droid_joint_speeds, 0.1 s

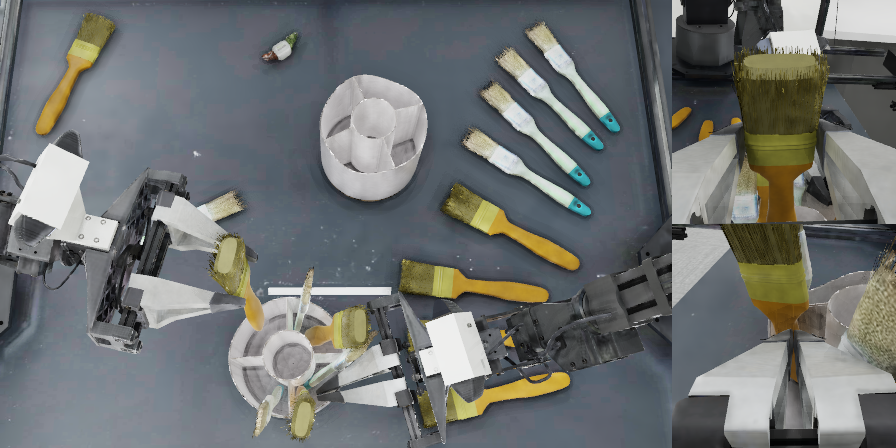R joints 13 23 47 0 -64 -1, -119 2 112, -26 96 -13, 97 26 0, 0. L joints 4 -20 60 27 -38 -29, -30 84 252, -21 -98 -8, -97 19 17, 37. Camera -148 -4 822, 28 0 -96, -1 -100 0

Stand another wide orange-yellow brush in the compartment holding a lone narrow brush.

[0.00, 0.00, 0.00, 0.00, 0.00, 0.00, 1.00, 0.01, 0.23, 0.06, -0.08, -0.25, 0.11, 1.00]
